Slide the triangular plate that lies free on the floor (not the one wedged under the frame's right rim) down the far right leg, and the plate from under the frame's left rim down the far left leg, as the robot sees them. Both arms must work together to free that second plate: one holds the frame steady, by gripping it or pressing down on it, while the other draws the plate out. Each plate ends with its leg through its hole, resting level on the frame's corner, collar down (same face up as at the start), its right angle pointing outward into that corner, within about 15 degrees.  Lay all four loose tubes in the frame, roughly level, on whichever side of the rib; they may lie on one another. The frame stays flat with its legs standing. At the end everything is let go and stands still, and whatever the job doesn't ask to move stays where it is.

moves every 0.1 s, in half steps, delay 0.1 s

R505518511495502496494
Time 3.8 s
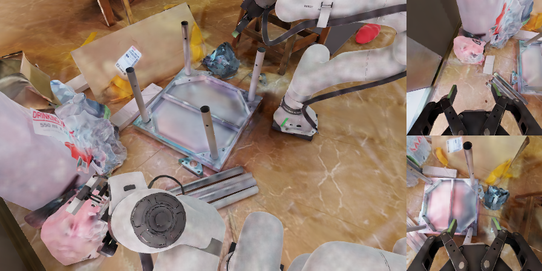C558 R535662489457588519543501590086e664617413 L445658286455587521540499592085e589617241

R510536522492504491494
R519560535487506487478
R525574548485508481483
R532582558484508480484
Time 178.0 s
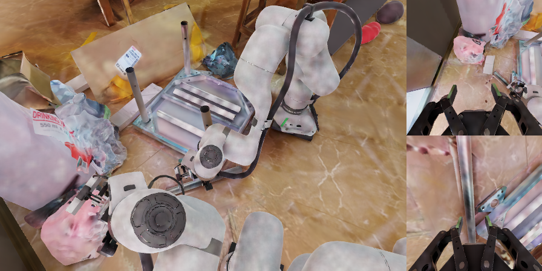C558 R498743351492597523468476592059e563610411 L445658286455587521540499592085e589617241

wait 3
R501514497
R501526497
R501538497
R498548494
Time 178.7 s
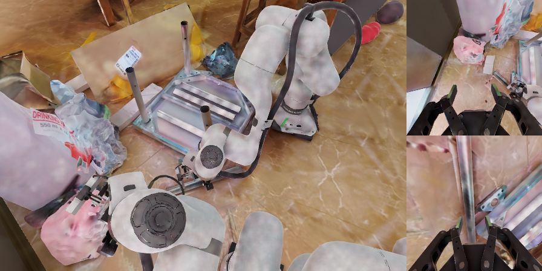C558 R499744352493597523468475591059e563610411 L445658286455587521540499592085e589617241

R496554491
R493556490
R490546490
R489544491
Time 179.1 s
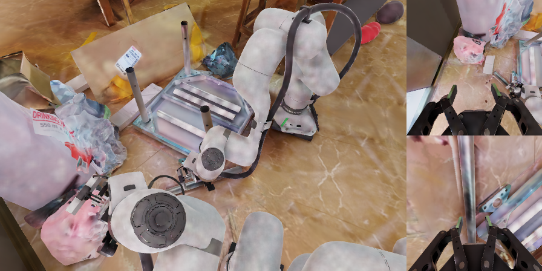C558 R500748352493597524466476591059e562611410 L445658286455587521540499592085e589617241

R488538489
R487538487
R488538486
R488540486
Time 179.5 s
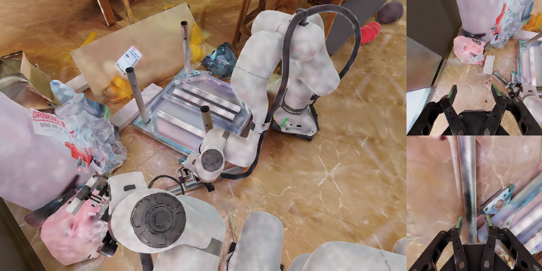C558 R500751353493597523466476591059e560613410 L445658286455587521540499592085e589617241

R488540486
R487536485
R487530485
R487524485
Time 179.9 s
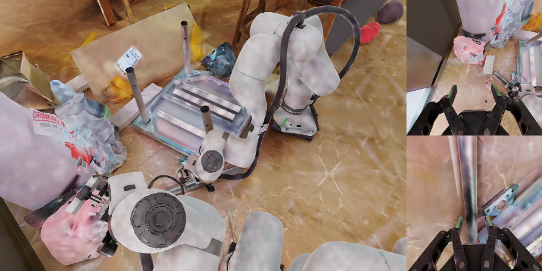C558 R500754353494597523466476591059e559614410 L445658286455587521540499592085e589617241

R484520484
R484520484
R484520484498502504460
R487518485499500503460
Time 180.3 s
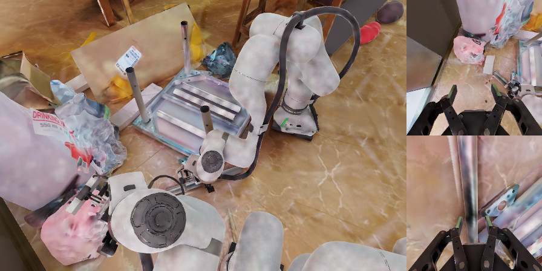C558 R500755353493597523467476591059e559614409 L445658286455587521540499592085e589617241

R491514487499500503460
R494508492501500502460
R497504495500500500469
R500504500500500500469
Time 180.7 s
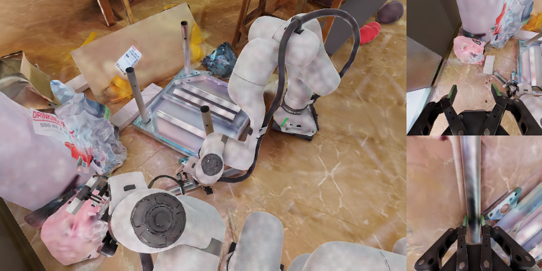C558 R498756351492597523467476591032e558616407 L445658286455587521540499592085e589617241

R501504502500500500469
R502504503
R502504503
R502504503
R502504503
R502504503
R502504503
R502504503
R502504503
R502504503
R502504503
R502504503
R502504503
R504482502
R506460501
R525418498498506501490
R543378492497512502490
R578346486495522503490
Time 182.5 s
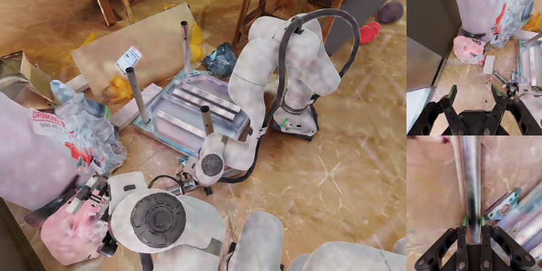C558 R498755350491597522468476592032e559615408 L445658286455587521540499592085e589617241

R575364497498518501490
R596364503498520504490
R619378504498526504490
R640380499496534505490
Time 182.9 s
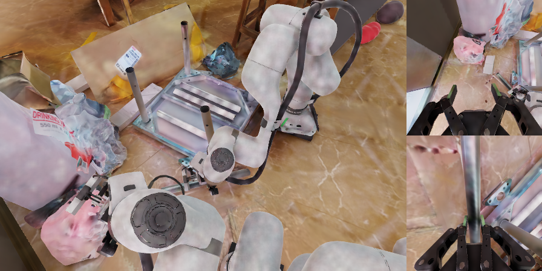C558 R505739345491598520478478595032e568607410 L445658286455587521540499592085e589617241

R615406506498526504490
R622404509498528504490
R629404512495532503490
R645396518494540502490
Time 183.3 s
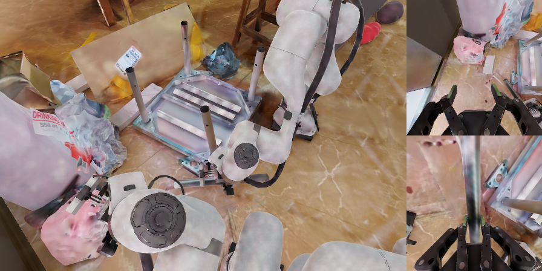C558 R521728341491598519492481598032e580599413 L445658286455587521540499592085e589617241

R614414522497530502490
R618408531497530502490
R621406551496534501490
R636400565496542498490
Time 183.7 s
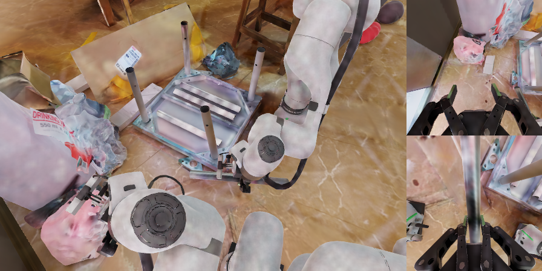C558 R537719339493598517509484598032e593594418 L445658286455587521540499592085e589617241

R606416564497532499490
R589426575499526498490
R576438584498524497490
R575444592499524491490
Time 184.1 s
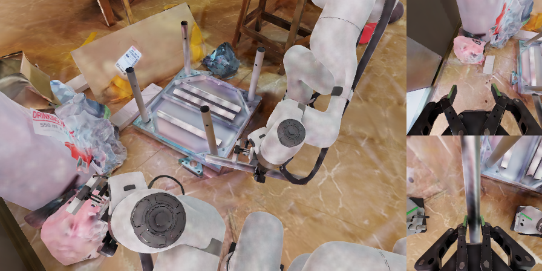C558 R550709345497599517524485596032e607591426 L445658286455587521540499592085e589617241

R563452578498520494490
R551454586497518492490
R545458595496518491490
R542460609497518488490
